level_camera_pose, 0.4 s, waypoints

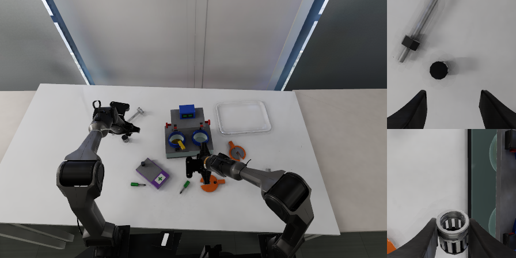R 32 904 420, -30 85 44, -7 -48 88, 29. L -290 838 536, -1 95 32, 98 6 -16, 53. Camera 960, 1 84 55, 100 -1 0
R508726355470585544493452588029 L427710384499595532598506484053

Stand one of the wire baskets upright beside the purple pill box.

R500726352454575547519457588017 L422724389502598518599500486051
